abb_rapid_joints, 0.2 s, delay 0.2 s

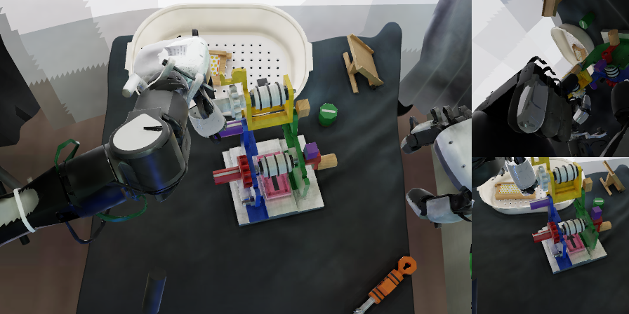R joints -37 -24 35 21 35 -69, 404 -181 188, 16 56 -81, -92 -22 -33, 44, tips 13 108 82, 16 39 87, 20 76 14, 36 76 4, 53 77 -6. L joints 1 -69 52 61 66 -29, 480 93 172, 23 -71 -66, 93 36 -6, 17, tips 43 -92 60, 38 -47 63, 22 -65 6, 36 -66 -10, 51 -64 -22. Camera 148 15 843, 36 5 -93, 8 -100 -2
T_ROB_R: MoveAbsJ [-36.9,-23.6,35.0,20.5,34.9,-69.4], vmax, fine, tool0;
T_ROB_R: g_MoveTo 43.6;
T_ROB_R: Set_thumb [12.8,108.4,81.6];
T_ROB_R: Set_index [15.8,38.9,86.9];
T_ROB_R: Set_middle [20.0,76.1,13.7];
T_ROB_R: Set_ring [35.9,76.3,4.1];
T_ROB_R: Set_little [52.8,76.7,-5.8];
T_ROB_L: MoveAbsJ [0.8,-69.1,51.7,60.8,66.0,-28.8], vmax, fine, tool0;
T_ROB_L: g_MoveTo 17.5;
T_ROB_L: Set_thumb [43.0,-91.9,60.0];
T_ROB_L: Set_index [37.9,-47.3,62.6];
T_ROB_L: Set_middle [22.1,-65.3,5.9];
T_ROB_L: Set_ring [36.0,-66.0,-10.0];
T_ROB_L: Set_little [51.0,-64.3,-22.3];

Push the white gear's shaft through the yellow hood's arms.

T_ROB_R: MoveAbsJ [-36.9,-23.5,35.0,20.4,34.9,-69.3], vmax, fine, tool0;
T_ROB_R: g_MoveTo 49.0;
T_ROB_R: Set_thumb [12.9,107.7,81.5];
T_ROB_R: Set_index [15.8,39.0,86.9];
T_ROB_R: Set_little [52.8,76.7,-5.9];
T_ROB_L: MoveAbsJ [5.2,-68.3,44.4,73.0,70.6,-37.3], vmax, fine, tool0;
T_ROB_L: g_MoveTo 0.0;
T_ROB_L: Set_thumb [42.9,-92.1,60.1];
